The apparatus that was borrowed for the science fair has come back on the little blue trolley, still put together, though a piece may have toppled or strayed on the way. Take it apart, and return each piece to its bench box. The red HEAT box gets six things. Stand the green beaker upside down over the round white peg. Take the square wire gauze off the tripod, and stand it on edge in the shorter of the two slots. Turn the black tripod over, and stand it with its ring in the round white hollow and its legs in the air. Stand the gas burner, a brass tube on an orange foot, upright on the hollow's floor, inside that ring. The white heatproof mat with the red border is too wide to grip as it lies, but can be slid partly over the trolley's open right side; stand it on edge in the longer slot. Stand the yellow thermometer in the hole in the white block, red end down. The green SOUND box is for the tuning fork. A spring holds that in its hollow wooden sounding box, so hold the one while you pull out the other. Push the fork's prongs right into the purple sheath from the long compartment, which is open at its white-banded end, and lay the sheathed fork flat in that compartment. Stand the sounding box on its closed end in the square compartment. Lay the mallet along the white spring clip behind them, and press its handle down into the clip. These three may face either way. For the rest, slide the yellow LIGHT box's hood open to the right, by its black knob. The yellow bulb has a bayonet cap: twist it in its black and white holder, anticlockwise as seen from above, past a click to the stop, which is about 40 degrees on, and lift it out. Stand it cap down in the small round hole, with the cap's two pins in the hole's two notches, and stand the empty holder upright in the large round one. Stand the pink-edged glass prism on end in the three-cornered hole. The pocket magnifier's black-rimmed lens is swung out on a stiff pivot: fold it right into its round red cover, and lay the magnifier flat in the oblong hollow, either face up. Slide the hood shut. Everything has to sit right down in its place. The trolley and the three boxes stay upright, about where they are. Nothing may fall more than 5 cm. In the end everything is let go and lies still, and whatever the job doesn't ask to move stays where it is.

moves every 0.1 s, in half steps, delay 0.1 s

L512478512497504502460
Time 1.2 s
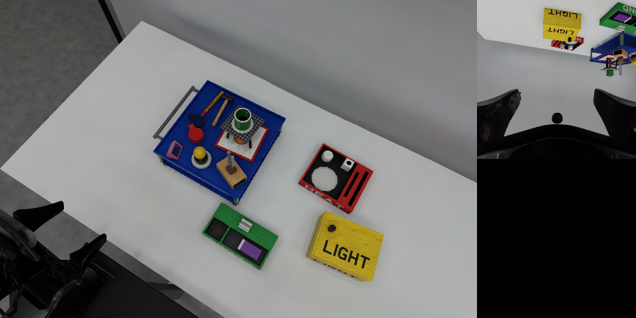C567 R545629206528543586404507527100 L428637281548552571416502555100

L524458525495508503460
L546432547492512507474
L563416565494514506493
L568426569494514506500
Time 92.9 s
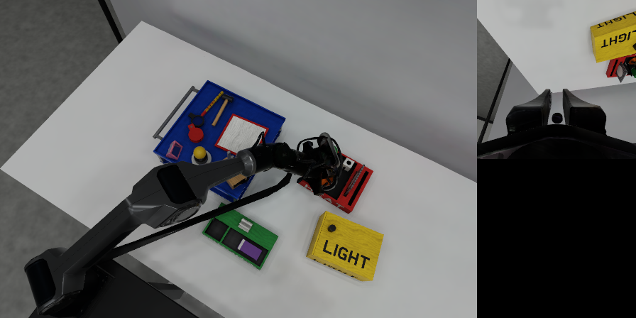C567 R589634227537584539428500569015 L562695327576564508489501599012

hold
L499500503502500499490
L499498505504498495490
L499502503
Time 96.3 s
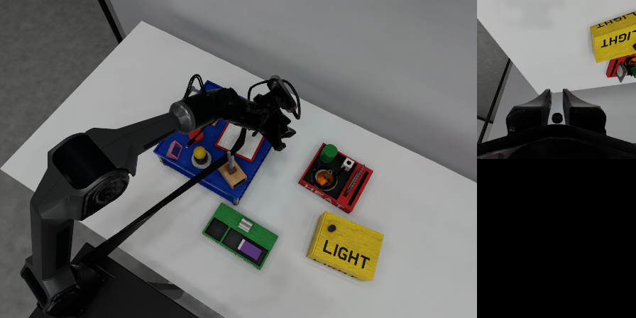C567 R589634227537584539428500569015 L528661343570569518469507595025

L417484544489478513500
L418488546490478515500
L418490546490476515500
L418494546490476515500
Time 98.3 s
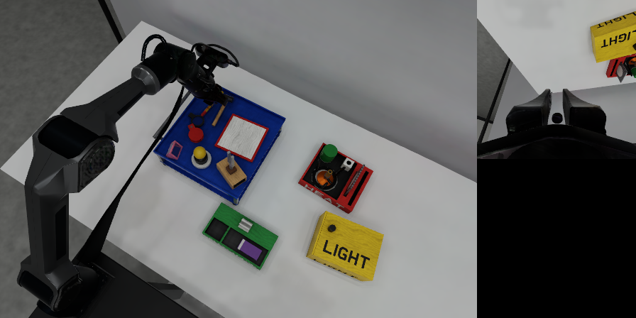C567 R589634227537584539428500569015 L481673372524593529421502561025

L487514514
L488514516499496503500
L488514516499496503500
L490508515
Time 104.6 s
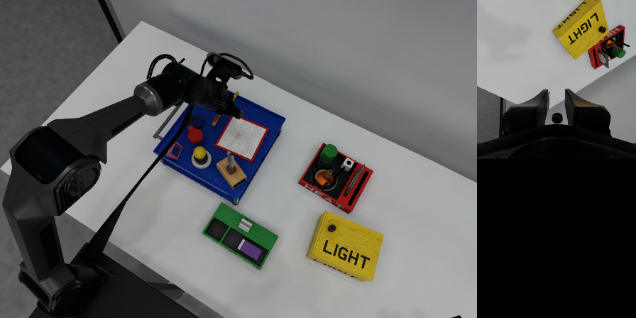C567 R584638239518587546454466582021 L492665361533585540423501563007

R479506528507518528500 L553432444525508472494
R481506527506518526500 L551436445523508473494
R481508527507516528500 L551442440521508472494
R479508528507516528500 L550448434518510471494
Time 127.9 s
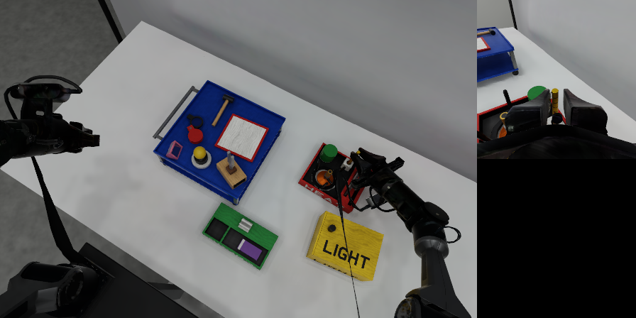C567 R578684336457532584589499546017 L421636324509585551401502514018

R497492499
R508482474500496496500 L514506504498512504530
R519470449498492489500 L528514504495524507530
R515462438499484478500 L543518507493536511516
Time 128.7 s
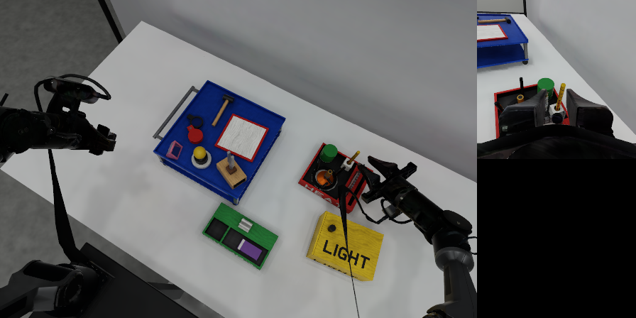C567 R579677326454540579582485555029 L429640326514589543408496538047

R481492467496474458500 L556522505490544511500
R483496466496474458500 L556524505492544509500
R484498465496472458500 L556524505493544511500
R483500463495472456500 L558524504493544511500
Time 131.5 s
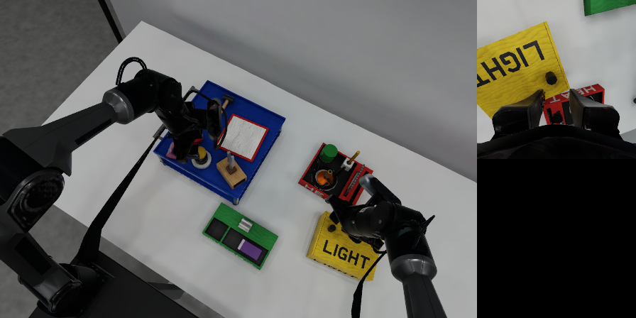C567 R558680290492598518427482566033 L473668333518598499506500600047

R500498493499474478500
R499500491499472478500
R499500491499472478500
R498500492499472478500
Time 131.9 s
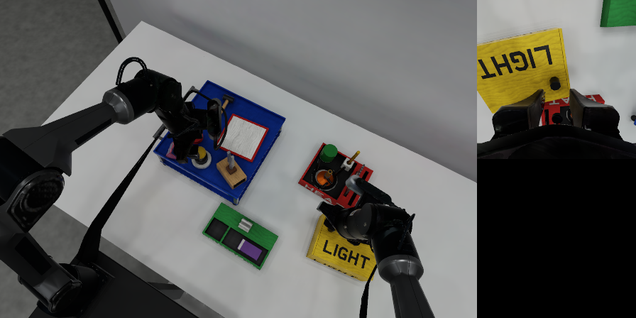C567 R557681288499599515416491554033 L473668333518598499506500600047

R498498492499470478500
R501496497500478484500
R504496500501488490500
R506496503503494494500
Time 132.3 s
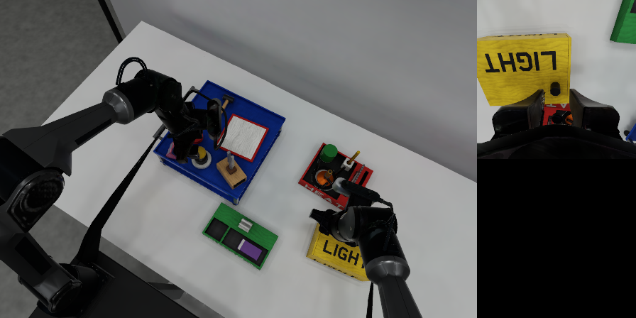C567 R555681286506599513409500542033 L473668333518598499506500600047

R508496502504498495500
R506496503
R506494503
R505496504
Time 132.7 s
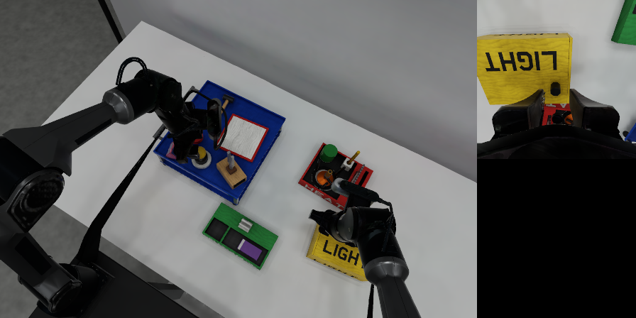C567 R555681286507599514409500541033 L473668333518598499506500600047

R504498502
hold
hold
hold
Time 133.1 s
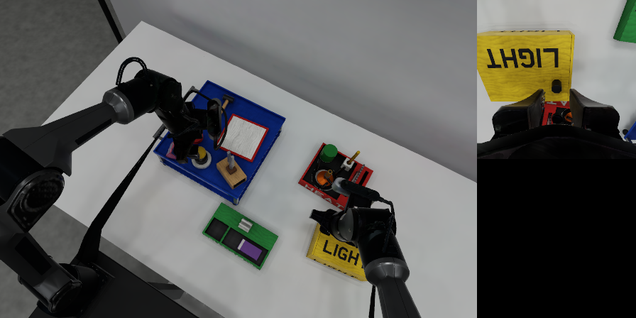C567 R556681287508599515409501540033 L473668333518598499506500600047

R498518501498500501500
R499534503
R501544502496500500500
R500546500494500501500
R502540499
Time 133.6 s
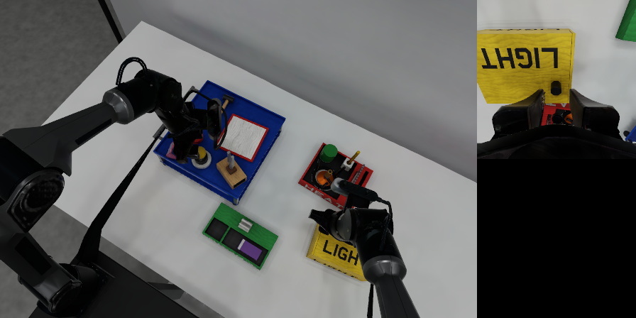C567 R556684287508599515408501540033 L473668333518598499506500600047

R503534501
R505530501
R505530501
R506524499
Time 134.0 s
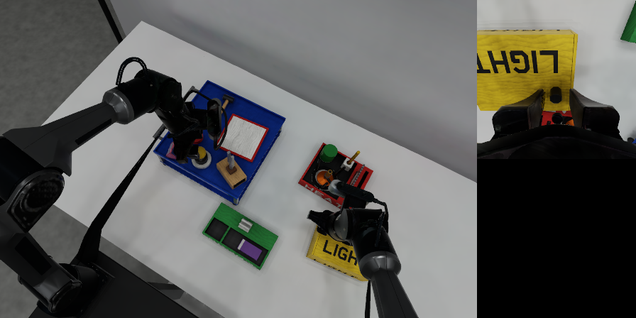C567 R556688288508599514408501540033 L473668333518598499506500600047

R503512498
R500500500500500500500
R500500500500500500493
R500502500500500500493
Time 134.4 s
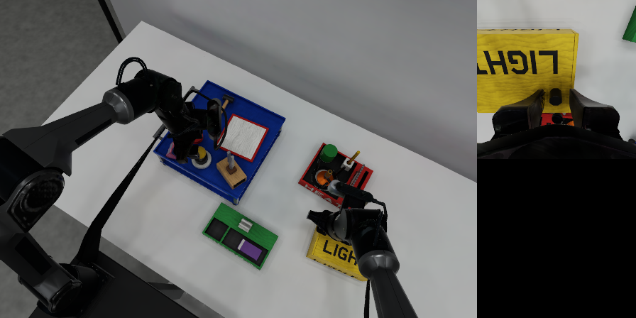C567 R556689288507599514408501540032 L473668333518598499506500600047

hold
hold
hold
hold
R500500500500500500473
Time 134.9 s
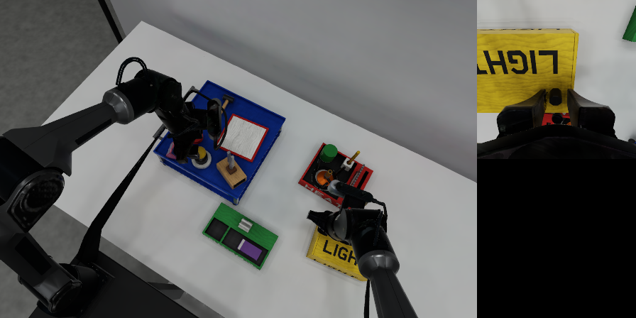C567 R556689288508599514408501540027 L473668333518598499506500600047

R500500500500500500473
R500500500500500500485
R500500500500500500485
R500500500500500500485
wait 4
R517500493501502502490
R531498486499504503490
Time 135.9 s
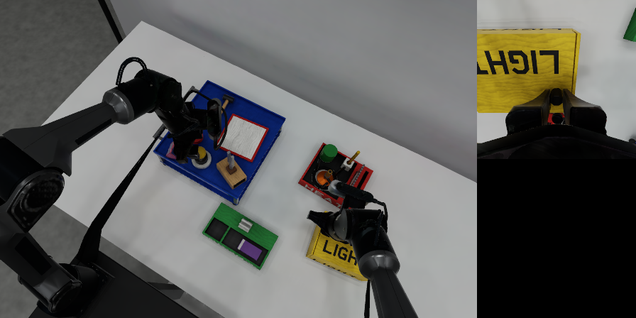C567 R556689288508599514408501540016 L473668333518598499506500600047

R555498475
R572498469
R581498464
R585500462
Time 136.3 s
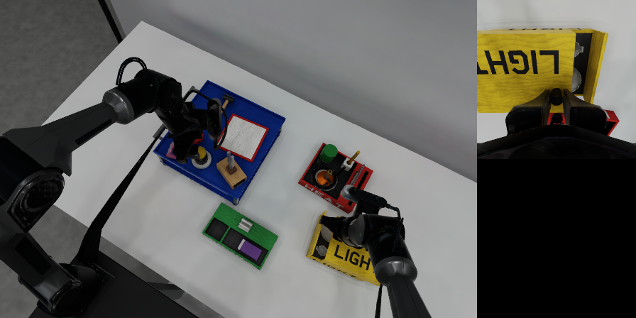C567 R564689284507599514408501540016 L473668333518598499506500600047

R585500462
R577500465
R555500475
R545500478
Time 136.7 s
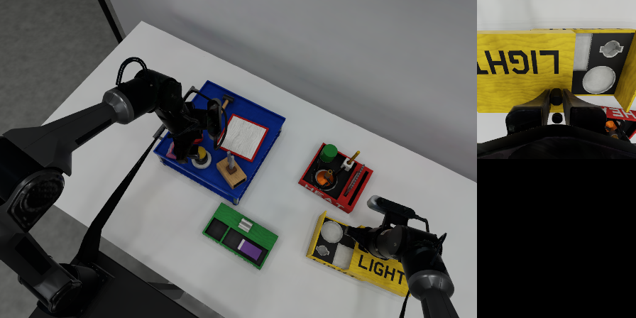C567 R577689279507599514408501540016 L473668333518598499506500600047

R540498481
R538498482501504502490
R533498485
R523498489
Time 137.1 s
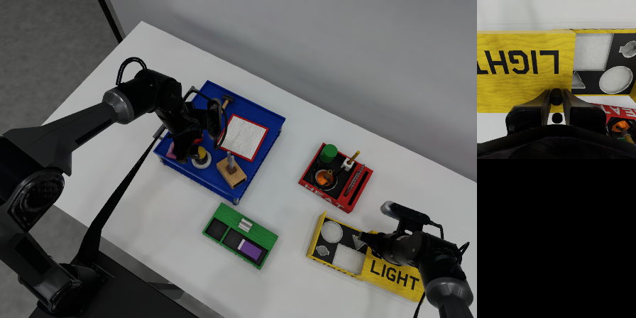C567 R584689276507599514408501540016 L473668333518598499506500600047

R520498491
R518498492
R520498491
R520498491
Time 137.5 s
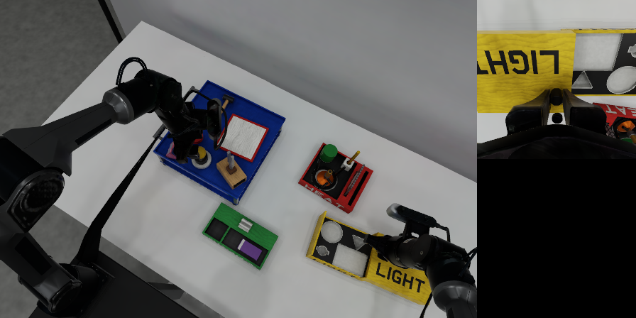C567 R587689275507599514408501540016 L473668333518598499506500600047

R520498491
R512500493500502500490
R505502497499500498490
R503502498
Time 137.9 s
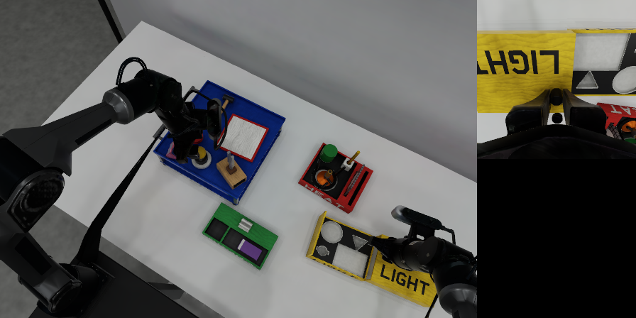C567 R589689274507599514408501540016 L473668333518598499506500600047

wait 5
R502502499500500500519 L502524499
R501502497500500500519 L506546499502500499500
R501500497500500500514 L505544497
R498484497 L507540500
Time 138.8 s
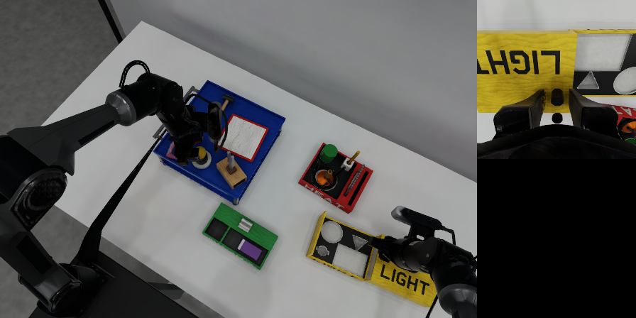C567 R589689274508599514408502540032 L473672332518598498506501600047

R497470495 L505530501
R496462493499504503500 L505526501
R496464493 L505516501
R497468495 L504508502
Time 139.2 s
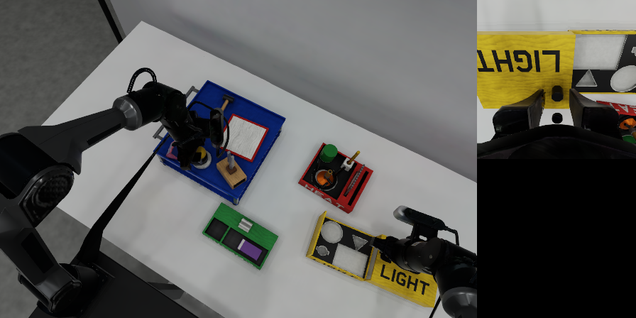C567 R588686273508599514408502540033 L474676332518598499506500600047

R499470498 L503502501
R499472498
R499472498 L503500501
R499476498 L501498502
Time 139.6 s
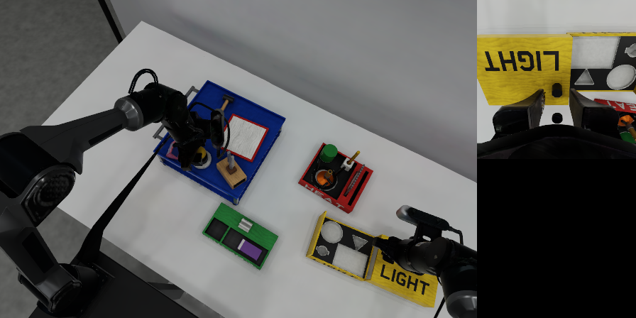C567 R588683272507599513409502540033 L474677332518598499506500600047

R501484502 L502498503502500499494
R502492503502498499500 L501500502502500499494
R502494503 L501498502502500499460
R501494502 L501498502502500499460
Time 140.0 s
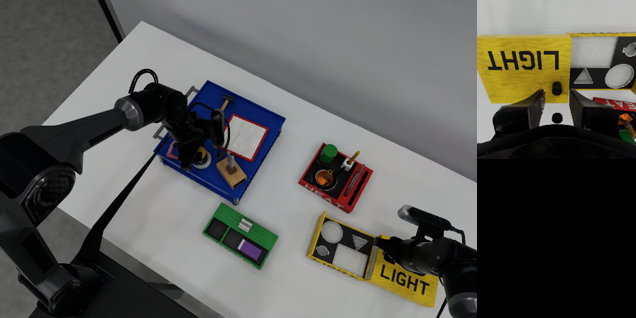C567 R588681272508599513409502540033 L474677332518598499506500600037

R499494503 L501500502502500499470
R499494503 L501500502502500499470
R499496503 L501500502500500500470
hold
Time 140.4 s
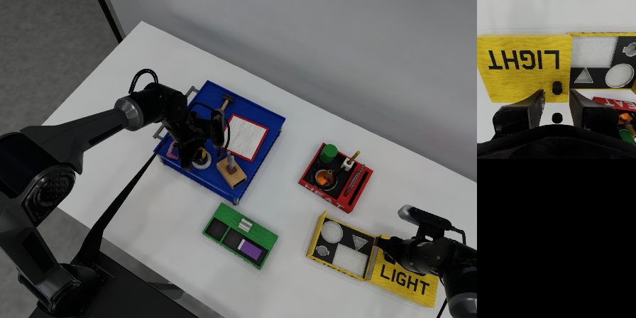C567 R588681272508599513408502540033 L474677332518598499506500600031

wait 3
L500504500
L499508498
L498510497
L495512496
L495506499502482499490
L494498501503466501490
L494498501502454499490
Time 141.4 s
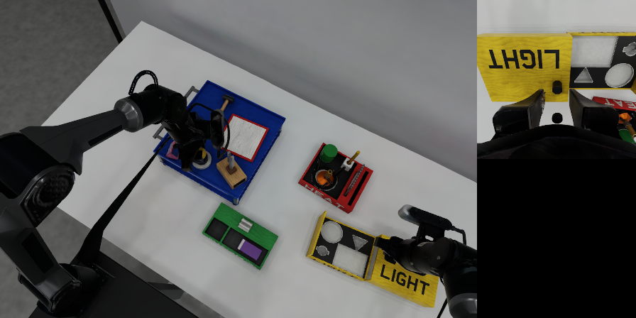C567 R588681272508599514408502540033 L474677332519598500502499600031

L494500501500450500490
L496500500500450500490
L496500500500450500490
L496500500502452499490
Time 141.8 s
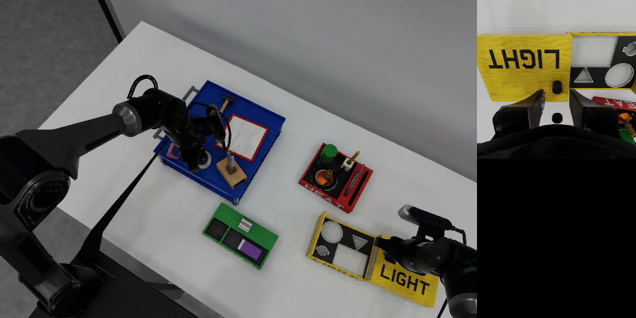C567 R588681272508599514408502540033 L474677332518598505475500597031

L496500500502452499490
L496500500502452499490
L496500500500452500490
L496500500500450500490
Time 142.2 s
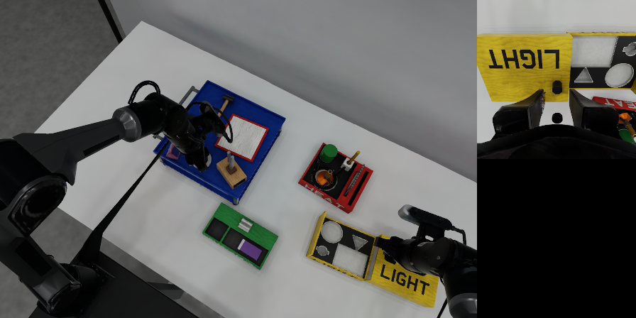C567 R588681272508599514408502540033 L474677332516598510450499587031

L494500501500450500490
L496502500501450497490
L494502501501452497490
L498500501498468501490
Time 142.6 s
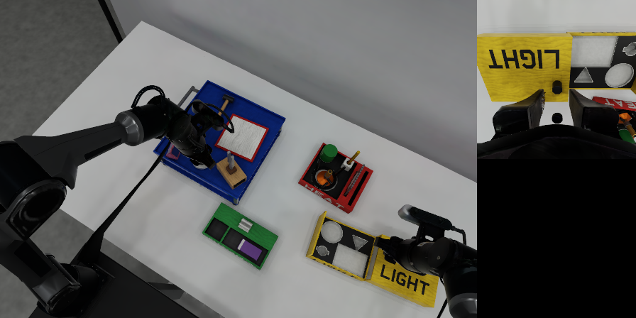C567 R588681272508599514408502540033 L474677331514598514428500570031

L500500500497484502490
hold
hold
hold
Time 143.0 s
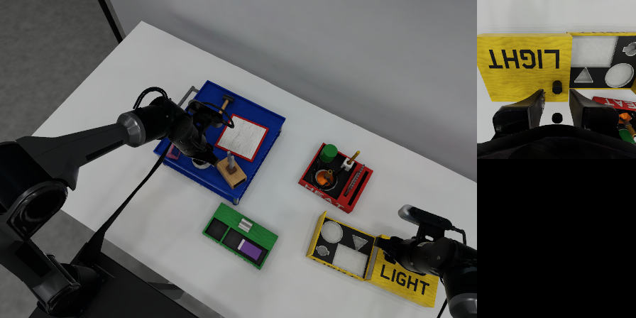C567 R588681272508599514408502540033 L474677331512598515422500562031

hold
hold
hold
hold
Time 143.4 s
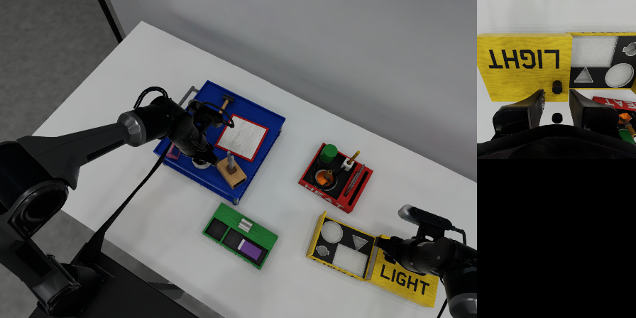C567 R588681272508599514408502540033 L474677331512598514421501562031

hold
L498500501500500500517
L498500501500500500517
L498500501500500500513
hold
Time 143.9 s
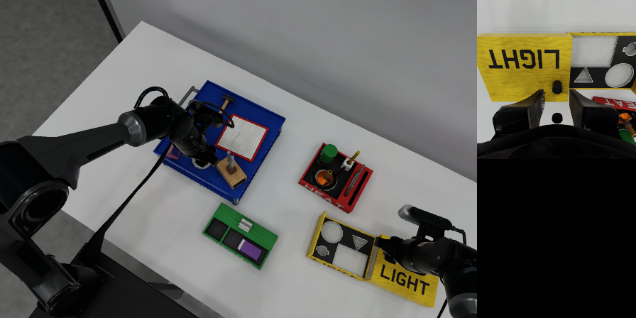C567 R588681272508599514408502540033 L474677331512598514421500562046

hold
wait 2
R488474516507508500517 L491474501502498499500
R477448532516516500517 L482450501502496496500
R459420545527526503508 L456424496506492494500
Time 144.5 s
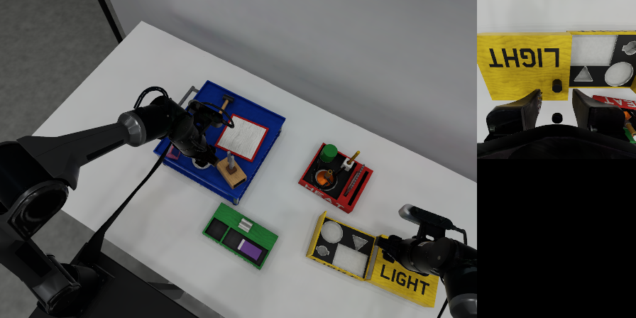C567 R588679273509598515409502541045 L474676331512598514421500562047

R443406549533532504500 L435406487508488493500
R429402546535534508500 L415406485509484492500
R420406542535534512500 L407412483511480491500
R410414532532534516500 L400420484515478489500
